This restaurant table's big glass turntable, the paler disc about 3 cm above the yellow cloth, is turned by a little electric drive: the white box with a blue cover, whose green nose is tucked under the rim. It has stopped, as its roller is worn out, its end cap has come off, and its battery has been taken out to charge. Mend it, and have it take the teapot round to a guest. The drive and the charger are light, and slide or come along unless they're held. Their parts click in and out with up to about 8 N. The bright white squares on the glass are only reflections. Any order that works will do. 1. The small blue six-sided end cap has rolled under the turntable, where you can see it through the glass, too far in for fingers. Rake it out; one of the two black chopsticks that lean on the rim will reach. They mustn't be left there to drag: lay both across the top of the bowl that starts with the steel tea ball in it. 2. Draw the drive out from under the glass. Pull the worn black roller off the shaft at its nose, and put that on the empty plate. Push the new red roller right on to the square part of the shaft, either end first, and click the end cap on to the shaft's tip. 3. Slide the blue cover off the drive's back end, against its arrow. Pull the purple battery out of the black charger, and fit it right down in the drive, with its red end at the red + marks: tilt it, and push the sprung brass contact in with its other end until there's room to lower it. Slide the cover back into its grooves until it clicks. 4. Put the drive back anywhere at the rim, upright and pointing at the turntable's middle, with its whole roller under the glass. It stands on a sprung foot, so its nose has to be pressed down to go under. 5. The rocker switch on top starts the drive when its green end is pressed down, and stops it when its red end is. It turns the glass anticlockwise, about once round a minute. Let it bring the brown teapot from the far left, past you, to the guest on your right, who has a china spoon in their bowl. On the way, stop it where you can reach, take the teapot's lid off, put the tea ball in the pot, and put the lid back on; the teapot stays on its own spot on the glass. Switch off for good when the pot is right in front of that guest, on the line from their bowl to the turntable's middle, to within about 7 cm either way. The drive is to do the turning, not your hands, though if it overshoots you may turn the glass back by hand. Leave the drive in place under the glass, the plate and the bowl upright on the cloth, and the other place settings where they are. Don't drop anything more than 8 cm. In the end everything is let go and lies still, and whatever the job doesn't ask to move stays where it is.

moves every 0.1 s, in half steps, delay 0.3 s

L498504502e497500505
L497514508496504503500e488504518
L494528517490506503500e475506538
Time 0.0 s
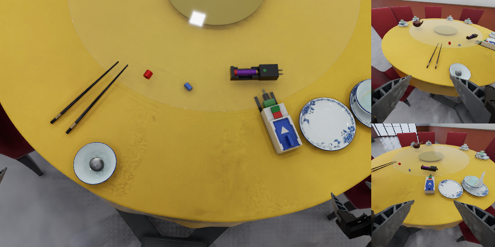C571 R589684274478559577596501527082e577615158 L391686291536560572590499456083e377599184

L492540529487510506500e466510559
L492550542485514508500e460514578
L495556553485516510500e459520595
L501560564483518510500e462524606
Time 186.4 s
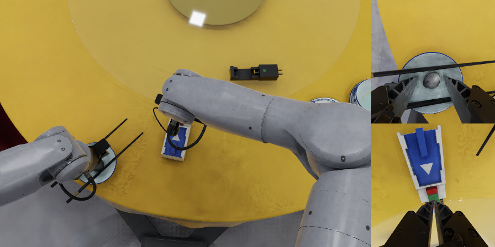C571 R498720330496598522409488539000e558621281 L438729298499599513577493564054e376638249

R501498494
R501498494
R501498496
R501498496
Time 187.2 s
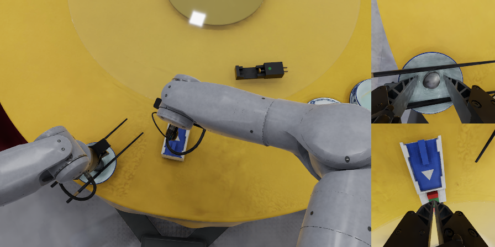C571 R497720327496598522409487539000e559621280 L438729298499599513577493564054e376638249

R501500492
R501500494
R501498496
hold
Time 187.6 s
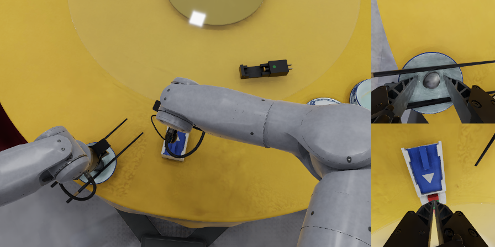C571 R496720326496598522409487539000e559621280 L438729298499599513577493564054e376638249

hold
hold
hold
hold
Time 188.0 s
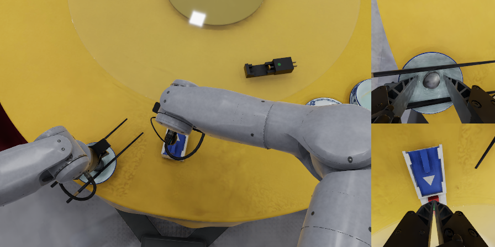C571 R496720325496598522409487539000e559621280 L438729298499599513577493564054e376638249

hold
hold
hold
hold
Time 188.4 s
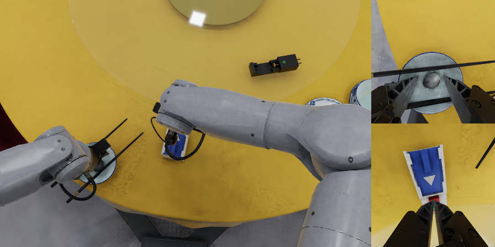C571 R496720325496598522409488540000e559621280 L438729298499599513577493564054e376638249

hold
hold
hold
hold
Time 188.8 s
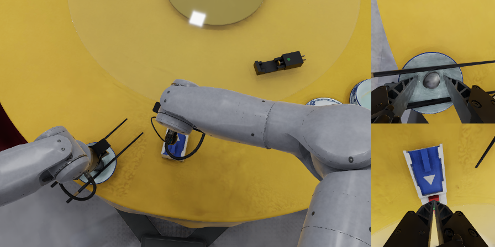C571 R496720325496598522409488540000e560621280 L438729298499599513577493564054e376638249

hold
hold
L500500500500500500468
L500500500500500500468
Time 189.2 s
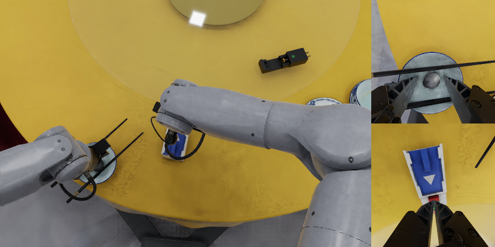C571 R496720325496598522409487540000e560621280 L438729298499599513577493564054e376638249

L500500500500500500480
L500500500500500500488
L500500500500500500488
L500500500500500500488
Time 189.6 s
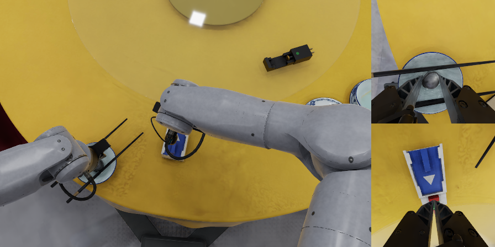C571 R496720325496598522409487540000e560621280 L438729298499599513577493564034e376638249

L500488500
L500476500
L501472504
L501472506
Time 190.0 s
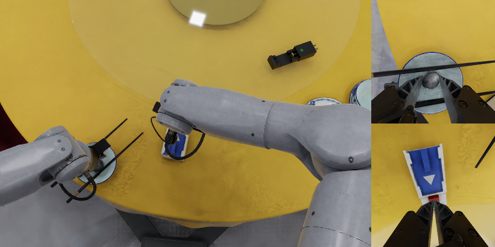C571 R496720325496598522409487540000e560621280 L438729297499599512577493564034e376637249

L501470504
L501472504
L499472504
L501468504
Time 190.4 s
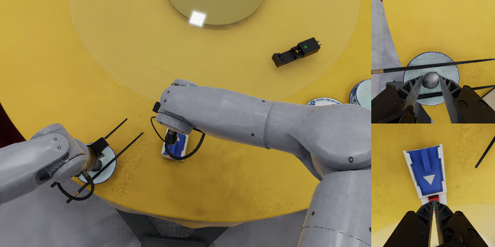C571 R496720325496598522409487540000e560621280 L438724297499599512577493564034e375636249

L501472506
L501472504
L500470502
L501472504e495480509
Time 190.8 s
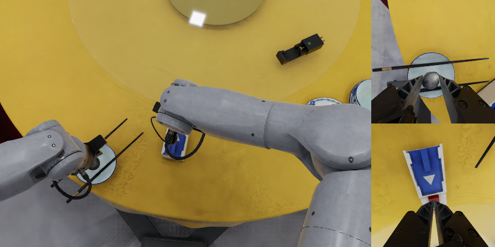C571 R496720325496598522409487540000e560621280 L438719297499599512577493564034e374633249

L501472504e495478509
L499468504
L501472504
L501484504
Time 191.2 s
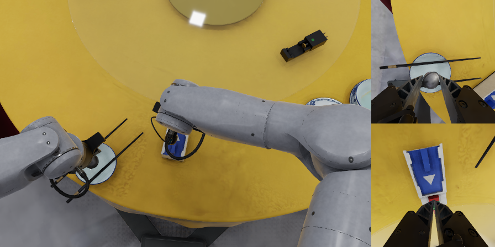C571 R496720325496598522409487540000e560621280 L438714297499599512577493564034e373631249

L500494502
hold
hold
hold
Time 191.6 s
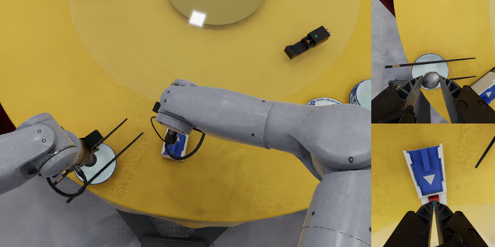C571 R496720325496598522409487540000e560621280 L438711297499599512577493564034e373629250

hold
hold
hold
hold
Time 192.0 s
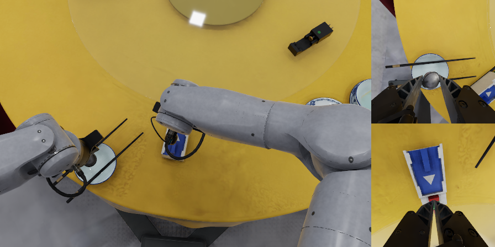C571 R496720325496598522409487540000e560621280 L438710297499599512577493564034e373629250

hold
hold
hold
hold
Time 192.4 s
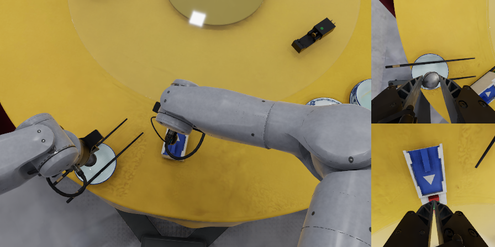C571 R496720325496598522409487540000e560621280 L438710298499599513577493564034e373629250

hold
hold
hold
hold
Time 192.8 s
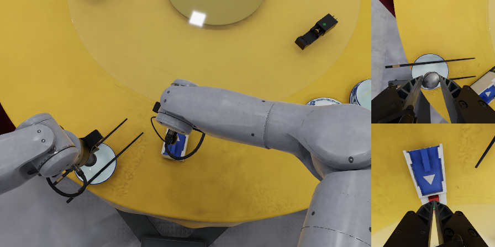C571 R496720325496598522409487540000e560621280 L438710298499599513577493564034e373629250

hold
hold
hold
hold
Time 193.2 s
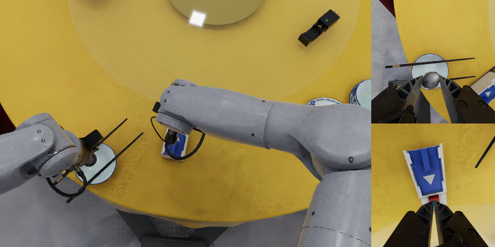C571 R496720325496598522409487540000e560621280 L438710298499599513577493564034e373629250

hold
hold
hold
hold
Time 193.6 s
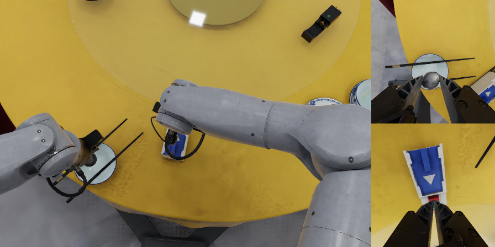C571 R496720325496598522409487540000e560621280 L438710298499599513577493564034e373629250

hold
hold
hold
hold
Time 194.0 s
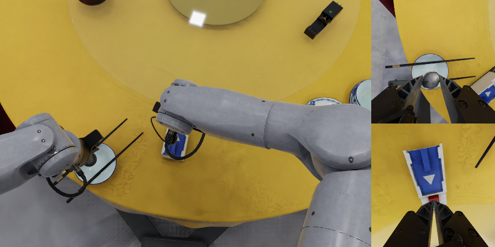C571 R496720325496598522409487540000e560621280 L438710298499599513577493564034e373629250

hold
hold
hold
hold
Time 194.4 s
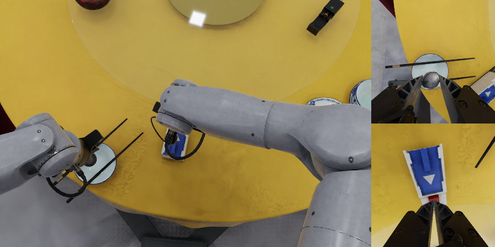C571 R496720325496598522409487540000e559621280 L438710298499599513577493564034e373629250

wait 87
R500504500
R500508500
R500510500
R498510498
R498510498
R500510498
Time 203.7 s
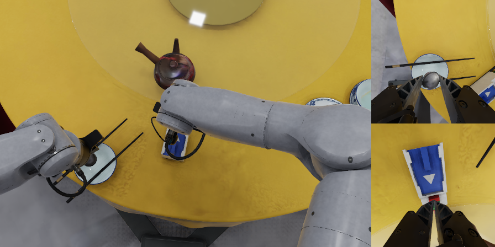C571 R497721325496598522409488540000e559621280 L438710298499599513577493564034e373629250

R500512498
R500512500
R500512498
R499510496
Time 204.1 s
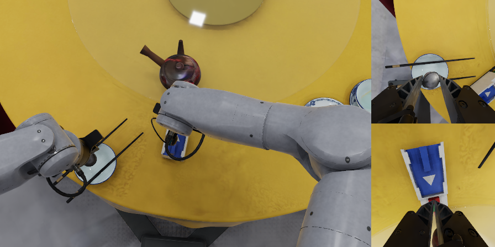C571 R496722325496597522409487540000e559622280 L438710298499599513577493564034e373629250

R501510494
R501508494
R501508494
R501508494
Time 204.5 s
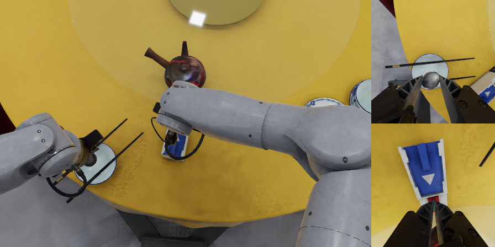C571 R496723326496597523409487540000e559622280 L438710298499599513577493564034e373629250

R501508494
R501508494
R501508494
R501508494
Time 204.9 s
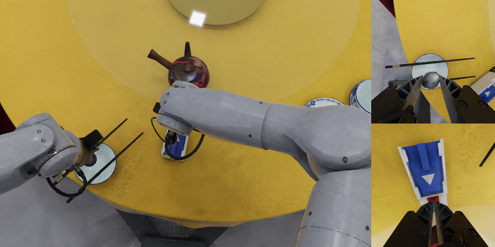C571 R496723326496597523409487540000e559622280 L438710298499599513577493564034e373629250

R501508494
R501508494
R501508494
R501508494
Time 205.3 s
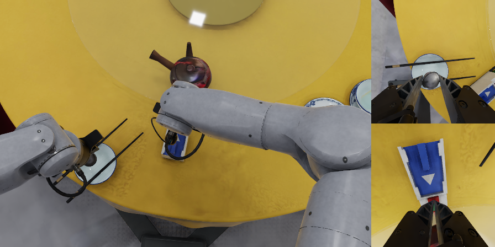C571 R496723326496597523409487540000e559622280 L438710298499599513577493564034e373629250

R501508494
R501500496
R502492500
R501488496
R501488492
R497494494
R500502498
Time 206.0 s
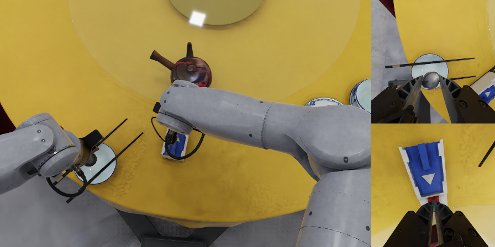C571 R496722325496597522409487540000e559622280 L438710298499599513577493564034e373629250

R500506500
R500510500
R498510500
R498510500
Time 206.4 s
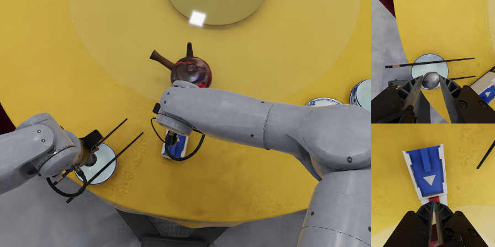C571 R496721324496598522409488540000e559621280 L438710298499599513577493564034e373629250

R498510500
R500512498
R499510496
R501510494
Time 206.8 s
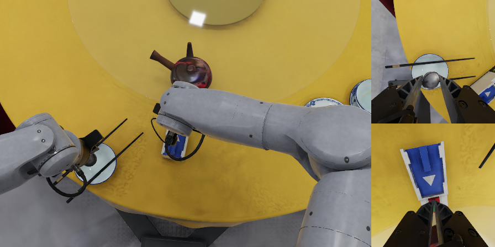C571 R496722325496597522409487540000e559622280 L438710298499599513577493564034e373629250

R501506494
R501506494
R501506494
R501506494
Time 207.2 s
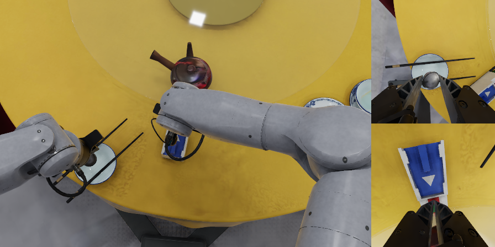C571 R496723325496597522409487540000e559622280 L438710298499599513577493564034e373629250

R501506496
R501506496
R501506494
R501506494
R501506496
R501506496
R501506494
R501506494
R501494496500500500540
R501482496500500500540
R502478498498500500534
R501472504500500500515
R499468504
R499468504
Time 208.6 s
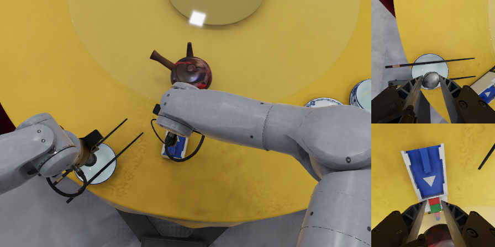C571 R496721324496597522409487540035e559621280 L438710298499599513577493564034e373629250

R501468504
R501466506
R499470506
R499470504
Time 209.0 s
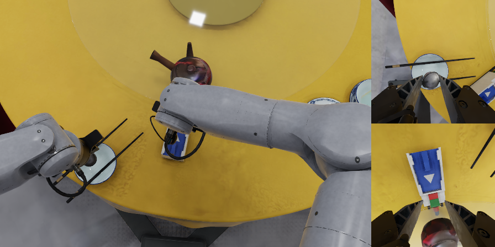C571 R496716324496598522409487539044e561619280 L438710298499599513577493564034e373629250

R500468502
R501468504
R499468506
R499468504
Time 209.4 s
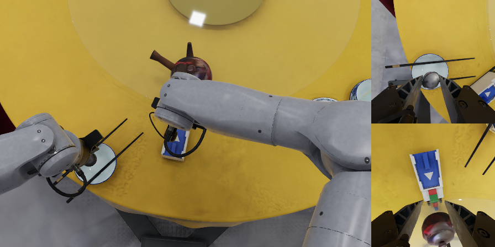C571 R496711324496598522409487540044e562616280 L438710298499599513577493564034e373629250

R499470504
R501482504
R501492504
hold
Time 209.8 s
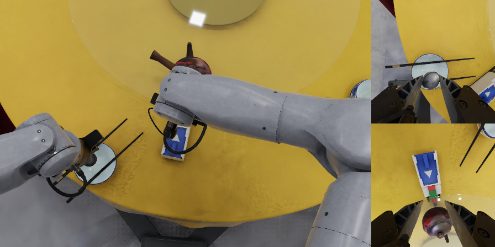C571 R496706325496598522409487540044e563613280 L438710298499599513577493564034e373629250

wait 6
R501498510502498500500e498500500
R504496542512490498500e496502503
R509492580523480495500e492502503
R514488601527472490500e490504503
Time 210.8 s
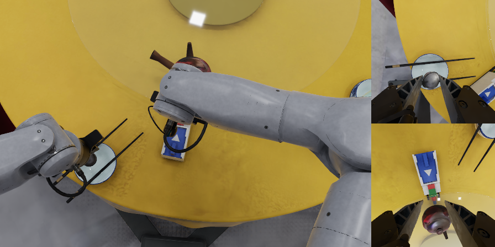C571 R497704325496597522409487539044e563612279 L438710298499599513577493564034e373629250

R521486606528466486500e488506504
R526484601526466482500e490506503
R530486585522472481500e490506503
R525490565516478484500e490504503
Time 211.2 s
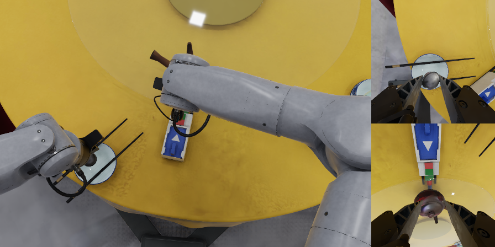C571 R499701342496593537403488520044e562613280 L438710298499599513577493564034e373629250

R517496538509486489500e492502503
R508500513501496496500e496502501
hold
hold
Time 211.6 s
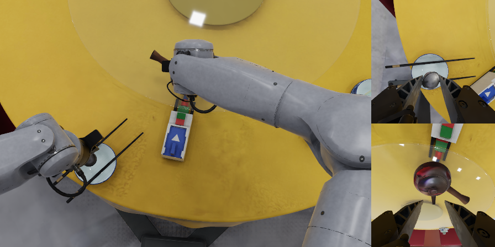C571 R505698358499587549400498500044e561613280 L438710298499599513577493564034e373629250

R498504500
hold
hold
hold
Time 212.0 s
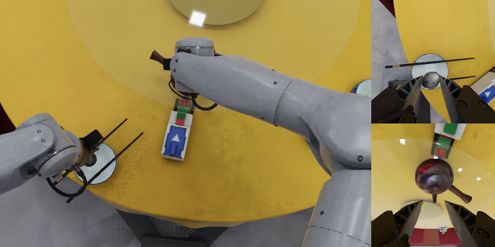C571 R505698359499587550400499499044e560613281 L438710298499599513577493564034e373629250

hold
R500520502e496510501
R501554504e486528502
R500566500e484532502
R499542496e490520501
R500512498
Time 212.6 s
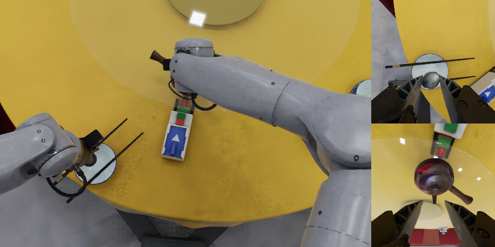C571 R505701359499587550400499499044e560615281 L438710298499599513577493564034e373629250

hold
hold
hold
R500498502502498500467
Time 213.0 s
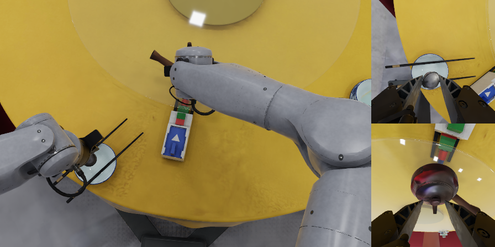C571 R505708359499587549400500499044e558618281 L438710298499599513577493564034e373629250

R500498500502498500467
R500500500500500500480
R500500500500500500490
R500500500500500500490
R500500500500500500490
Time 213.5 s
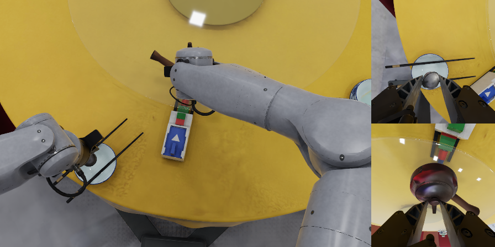C571 R505708359499587550400499499023e558618281 L438710298499599513577493564034e373629250

R500488500
R500476500
R500476502
R500474502
R500472500
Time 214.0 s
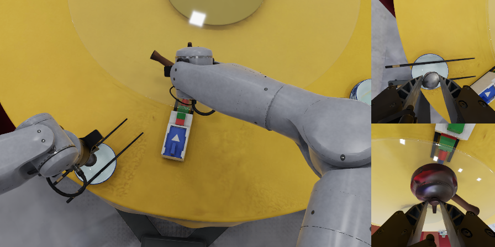C571 R505707359499587550400500499023e558618281 L438710298499599513577493564034e373629250

R499476504
R499476504
R500472500
R500474502
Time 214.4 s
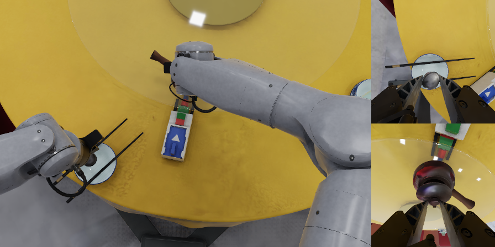C571 R505702359499587550400499499023e559615281 L438710298499599513577493564034e373629250

R500488502
hold
hold
hold
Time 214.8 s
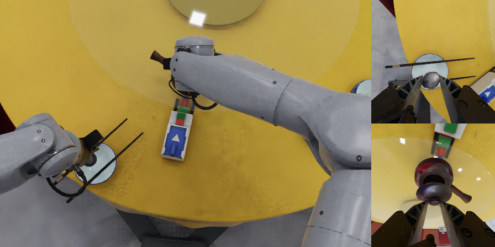C571 R505698359499587550400499499023e561613280 L438710298499599513577493564034e373629250

R518500498e513498494
R563506485500500498490e547498477
R615514470e586498454
R646522449e611496430
R648522433e613496416
R622516431e595496416
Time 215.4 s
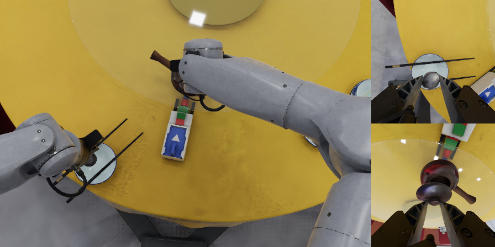C571 R512698357499587550400500498023e566613277 L438710298499599513577493564034e373629250

R578508449e560496439
R533504475e526498470
R507500495
hold
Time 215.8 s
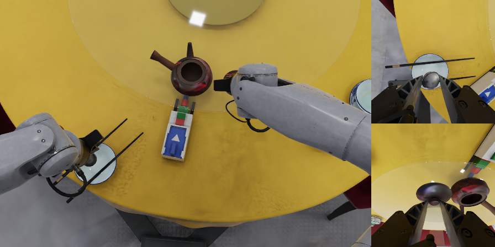C571 R537702346500587550400501498023e584612265 L438710298499599513577493564034e373629250

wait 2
L508502511502502500490e505504507
L527506537507510495490e513512520
L557512573514520488490e526518539
L585512603522530485490e539520559
